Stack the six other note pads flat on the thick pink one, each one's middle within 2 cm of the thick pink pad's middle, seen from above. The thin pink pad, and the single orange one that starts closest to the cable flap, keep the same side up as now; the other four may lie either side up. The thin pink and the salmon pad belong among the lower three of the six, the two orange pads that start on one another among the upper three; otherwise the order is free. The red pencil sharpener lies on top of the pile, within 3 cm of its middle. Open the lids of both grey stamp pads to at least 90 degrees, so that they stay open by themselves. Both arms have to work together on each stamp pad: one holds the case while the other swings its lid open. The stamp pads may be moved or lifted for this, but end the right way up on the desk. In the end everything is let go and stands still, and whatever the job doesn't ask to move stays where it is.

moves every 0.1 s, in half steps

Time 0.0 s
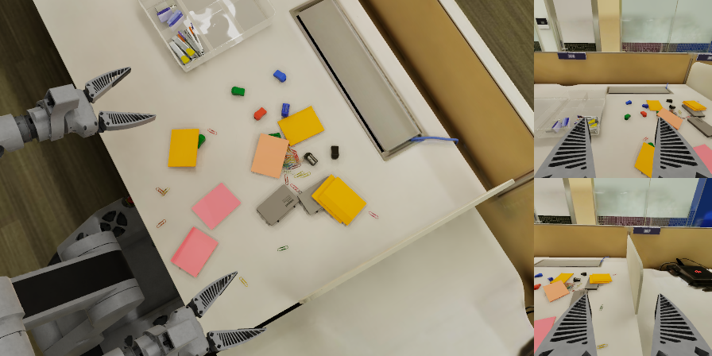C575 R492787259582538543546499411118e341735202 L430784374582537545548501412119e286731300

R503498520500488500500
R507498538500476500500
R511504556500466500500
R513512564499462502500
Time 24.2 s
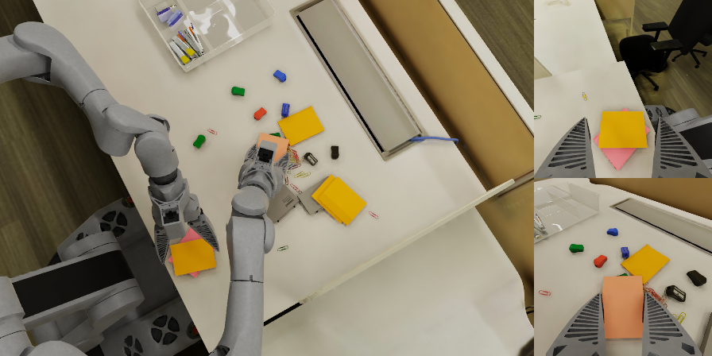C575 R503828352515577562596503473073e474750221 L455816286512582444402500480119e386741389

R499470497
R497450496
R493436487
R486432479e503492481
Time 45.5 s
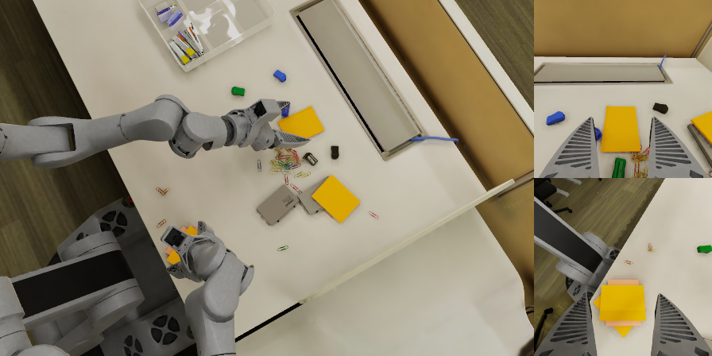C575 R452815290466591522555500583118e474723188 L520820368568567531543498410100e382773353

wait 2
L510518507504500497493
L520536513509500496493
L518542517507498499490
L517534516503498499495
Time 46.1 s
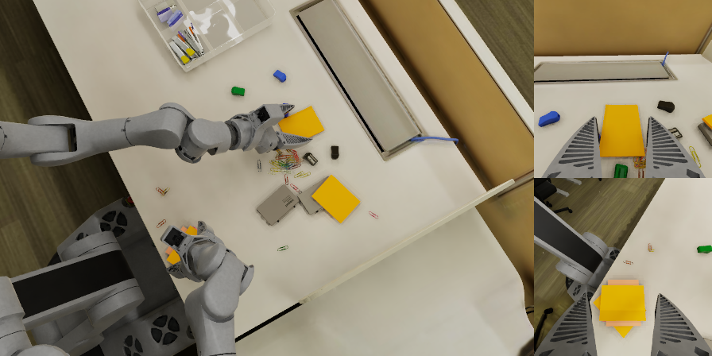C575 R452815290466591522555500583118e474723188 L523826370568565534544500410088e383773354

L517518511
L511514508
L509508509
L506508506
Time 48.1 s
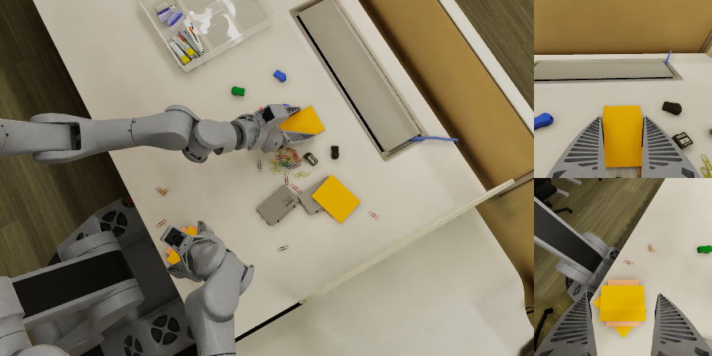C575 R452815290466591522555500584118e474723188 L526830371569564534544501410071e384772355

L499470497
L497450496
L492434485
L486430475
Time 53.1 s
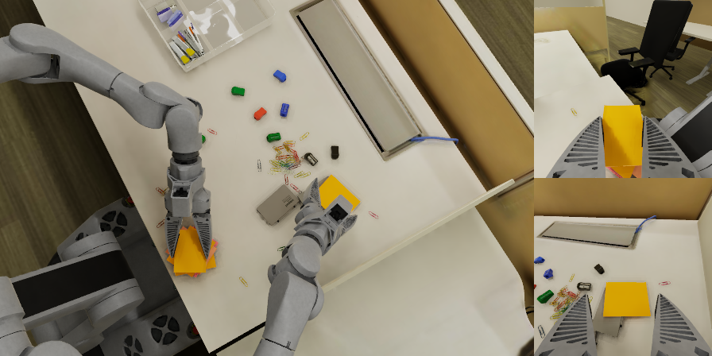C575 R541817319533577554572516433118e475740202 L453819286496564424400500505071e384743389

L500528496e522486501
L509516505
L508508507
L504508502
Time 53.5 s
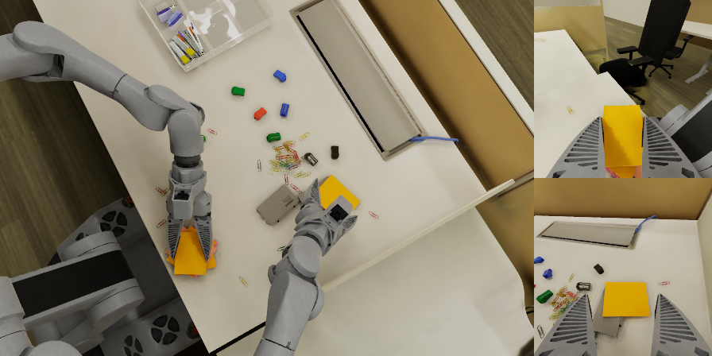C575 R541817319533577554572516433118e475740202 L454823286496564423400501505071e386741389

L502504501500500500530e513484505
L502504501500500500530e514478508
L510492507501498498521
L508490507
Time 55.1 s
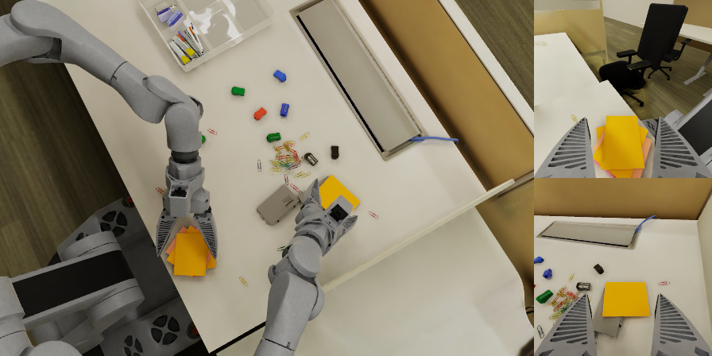C575 R542817319533577554572516433118e475740202 L453813285496564424400500506119e389731393

L505492503
hold
hold
hold
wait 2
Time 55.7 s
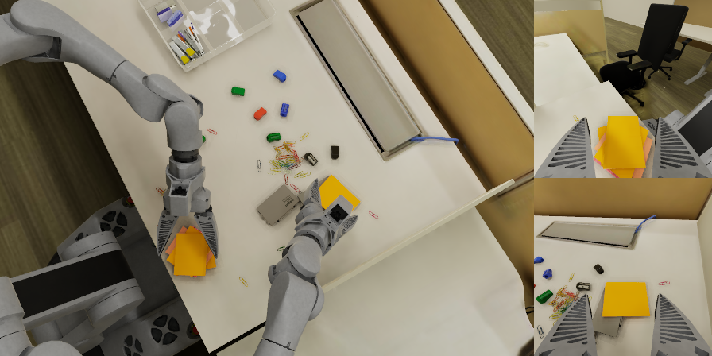C575 R542817319533577554572516433118e475741202 L454812286496564424400501506119e389730393

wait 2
R510518507499500502493
R517536516501498503493
R512540520501498503495
R512530520
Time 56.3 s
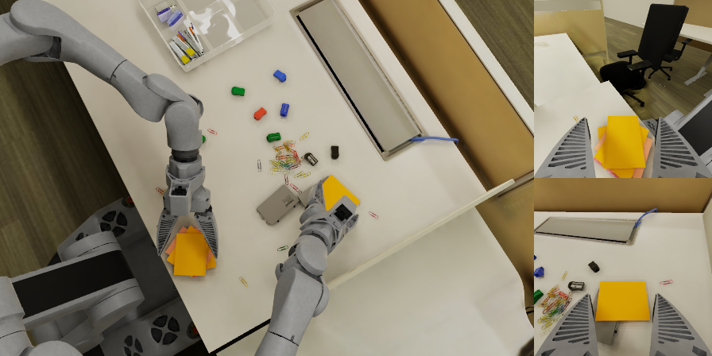C575 R544824320531578554572517433111e475743206 L454812286496564424400501506119e389730393

R507520517
R504514514
R501510510
R500510509
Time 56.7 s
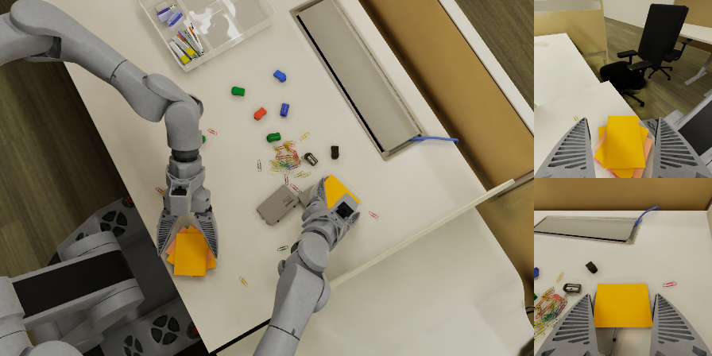C575 R545827322532578554572517433111e475744208 L454812286496564424400501506119e389730393

R499508506
R499506506
R500504504
R498502504
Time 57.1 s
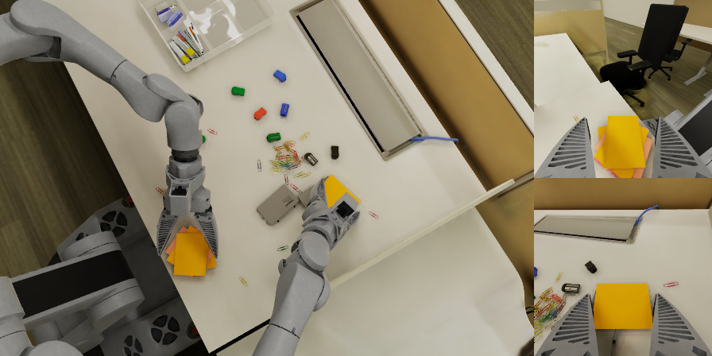C575 R545828323531578554572517433111e475745209 L454812286496564424400501506119e389730393

R498502504
R498502504
R498500504500500500493
R499500502500500500493
R499500502500500500486
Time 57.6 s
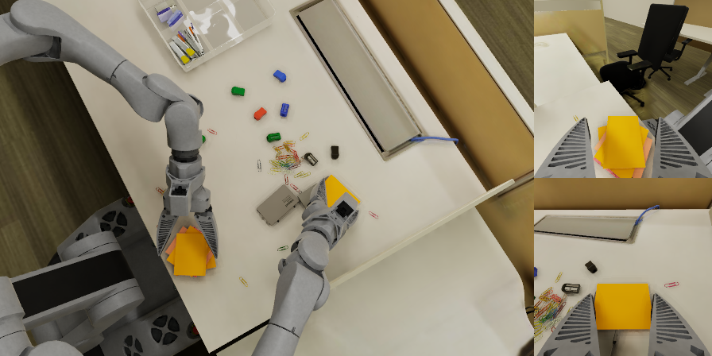C575 R545828323531578554572517433101e475745209 L454812286496564424400501506119e389730393

R499500502500500500486
R499500502500500500486
R500498500500500500486
R500500500500500500493
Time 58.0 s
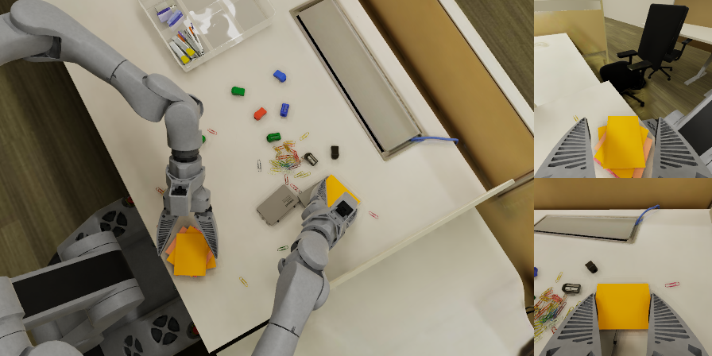C575 R545828323531578554572517433096e475745209 L454812286496564424400501506119e389730393

R500500500500500500493
R500494500500500500493
R500490500
R498470499
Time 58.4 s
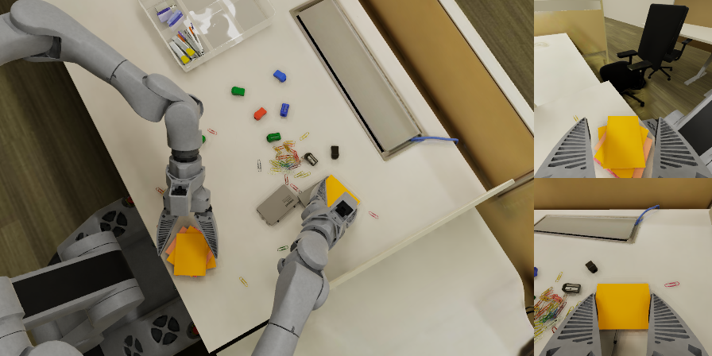C575 R545828323531578554572517433096e475744209 L454812286496564424400501506119e389730393

R496450498
R488432496
R477428492
R485454494e497494485
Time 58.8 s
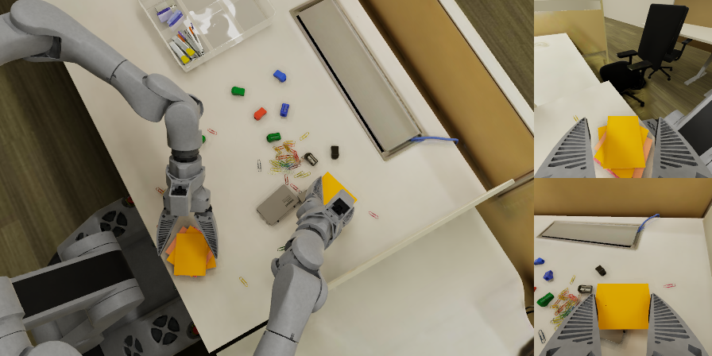C575 R542817322532578554572518433096e476741206 L454812286496564424400501506119e389730393

R497480496e496504498
R494504494
R495502497
hold
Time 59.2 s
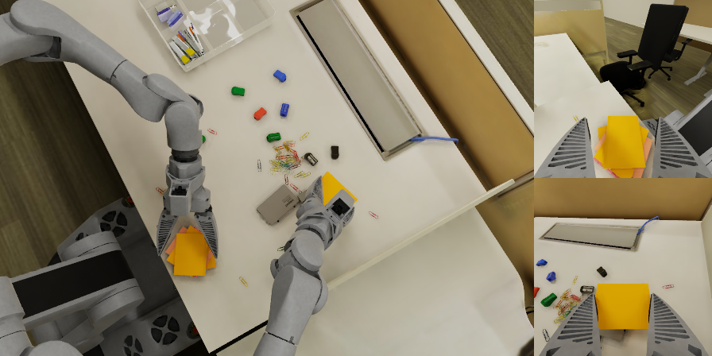C575 R541816322531578554572518433096e476741205 L454812286496564424400501506119e389730394

hold
hold
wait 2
R481492492498490499490 L507494520502494501493
R462484486498478499490 L515486540503490499493
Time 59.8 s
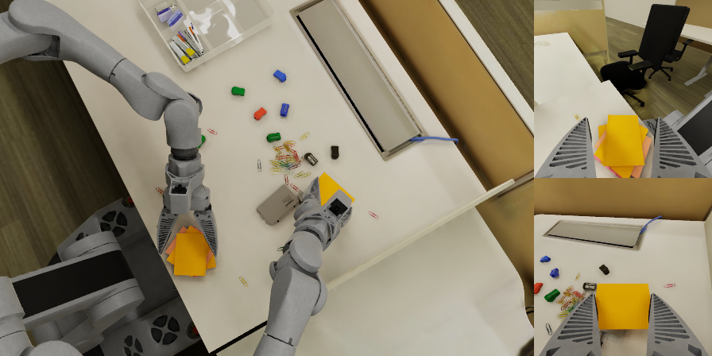C575 R538815321529578555575517437096e475741204 L454811288497565424400500503114e388729394

R447486480498468499490 L525488559503486499486
R440490477497466496490 L525494568504484500486
R433496473495464497490 L527498572504482500486
R430496474496462498490 L527498572504482500486
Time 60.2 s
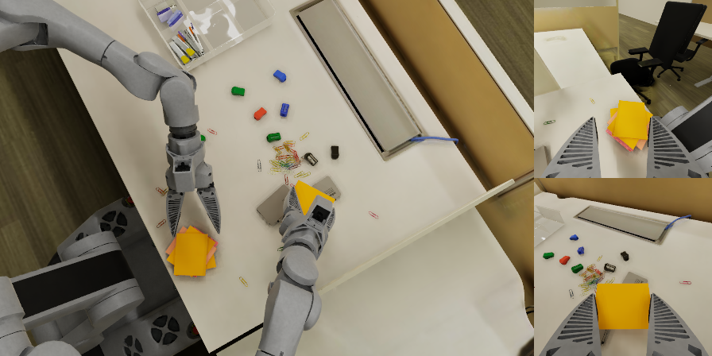C575 R525814317515579560589515457096e474736197 L459810300506566425400500493090e382725398

R435494474497462496490 L527500572504482500486
R435496474497464496490 L528502574504482500486
R434494476499464497490e486492475 L528502574504482500486
R434492478499462497490e486494476 L526500573504482500492
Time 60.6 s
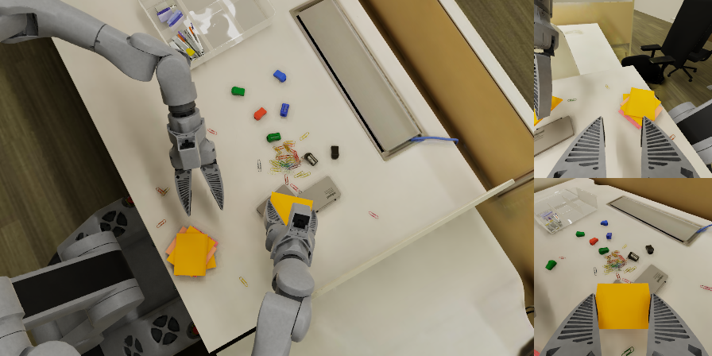C575 R512812312501580560598511483096e472733191 L464810314514568428402500481067e377722400

R427502475498462499490 L527498572504482500500
R426502476499462497490 L528500574504482500500
R432496479500464496490 L528500574504482502500
R433492480502464496490 L526500573504482502500
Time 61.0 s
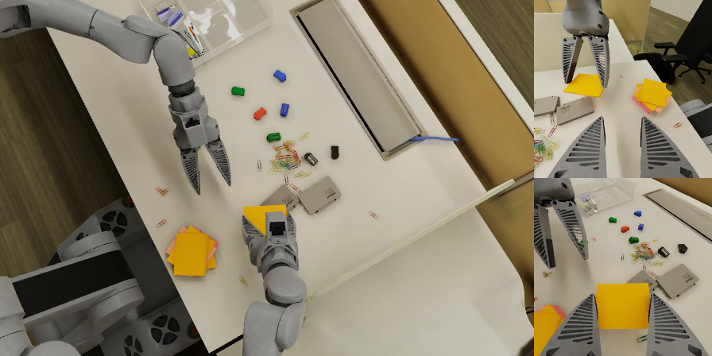C575 R498813306487581558599509509096e470731187 L469810327522570432405500470066e373719401

R433492480502462496490 L527498572504482500500
R433494480500462496490 L527500572504482500500
R433492482502462496490e491506491 L526500573504482502500
R431492481502462496490e489508492 L526498573504482502500
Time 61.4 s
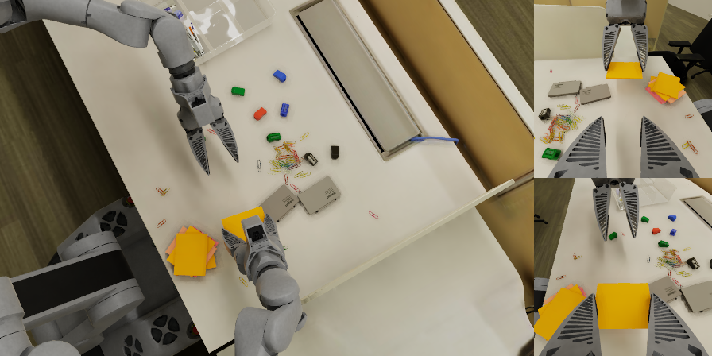C575 R486812302475581553594506535096e468730184 L474810340529572437409500458066e371717401

R420504475500462500490 L526498573504482502500
R424500477500462500490 L526498573505482503500
R428498477501462498490 L528498574505482503500
R428496477504462497490 L529496572504482500500
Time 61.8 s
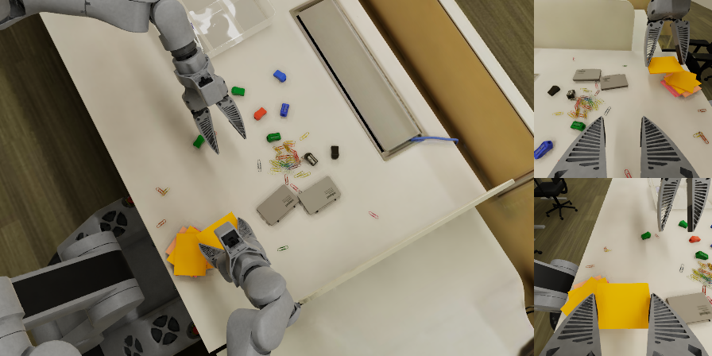C575 R471812297464582545581504558096e467731183 L479809354535574443415500448066e370715402

R426496476504462497490 L529498572504482500500
R425498475504460497490 L526498573504482502500
R426512476503462499490 L528496574504482502500e503506499
R430526478503464499490 L528496570504482502500e505508498
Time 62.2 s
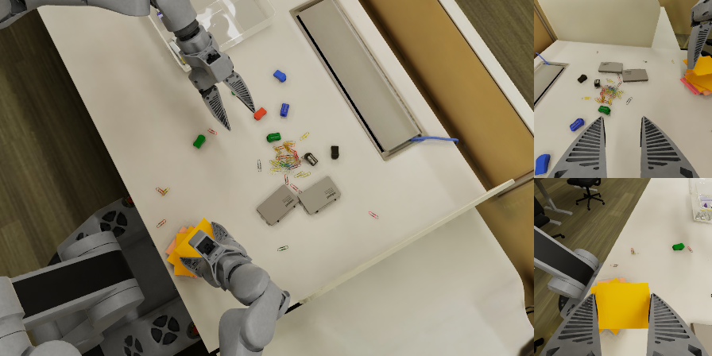C575 R459813292456582536564501577096e466732183 L485808369542576450422502438066e370714402

R446538487502474501490 L520512563502484505500
R461546493502482501490e493532510 L521512566503484504500
R480540496500492500490 L531524556504484502500
R483528498 L535542541502486501500
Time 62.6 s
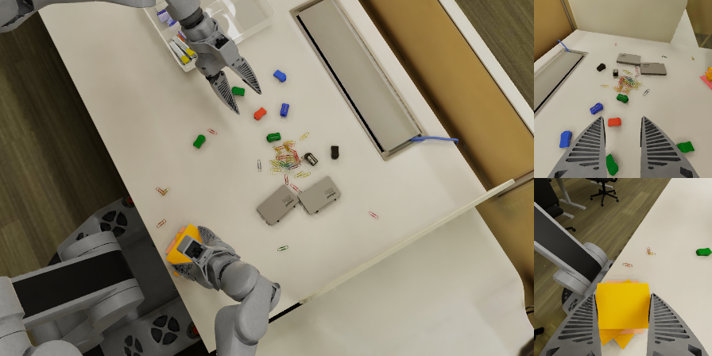C575 R453821290453582531556500583096e465736184 L489812380545577456430501429066e373716401

R494514499 L522536519502494501500
R496512500 L508522502
R496512500 L505514496
R496508500501498503525 L501512498
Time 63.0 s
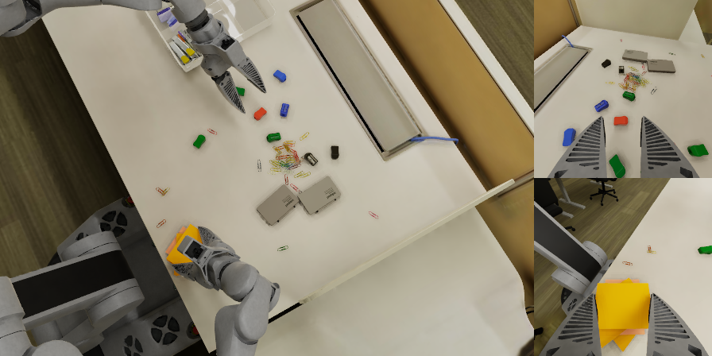C575 R453823290453582531556500583099e465737184 L492815382546578457431501428066e376718401

R496504500501498503525 L499508497
R494498499499498502518 L498506499
R492496498 L498506499
R496480500 L498506499
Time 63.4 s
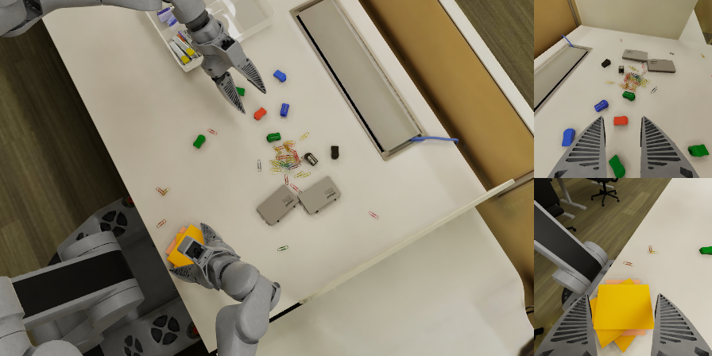C575 R452823290452582531555501584118e465737185 L492815382546578457431501428066e376718401

R497466501 L498506499
R502466501e507476495 L500504500
R502472501e507478495
R505472503
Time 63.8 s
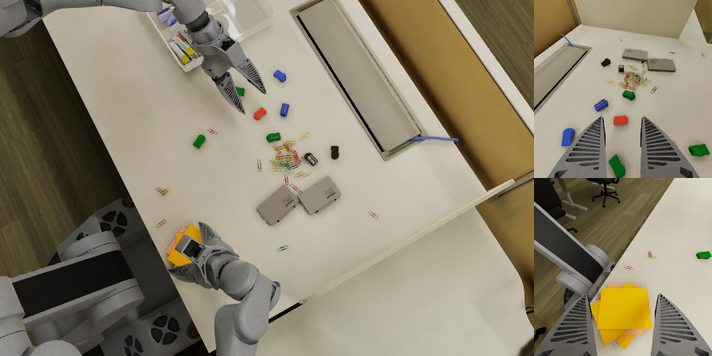C575 R452817290452582531555501584118e466734184 L492816382546578457431501428066e376718400

R502476501
R500482500
R502482501
R499482502
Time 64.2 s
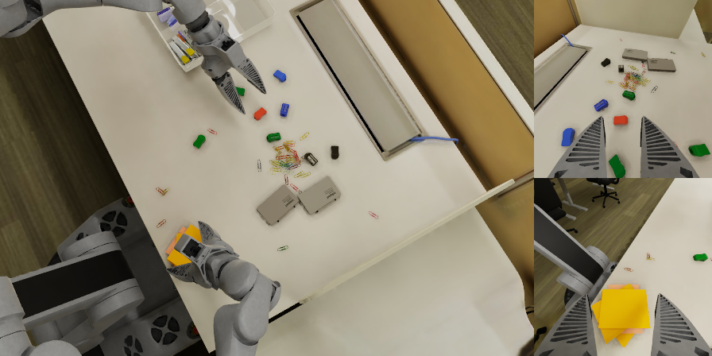C575 R452814290452582531555501584118e467733184 L492816382546578457431501428066e376718400

R499484502
R499484502
R500488500
R500492500
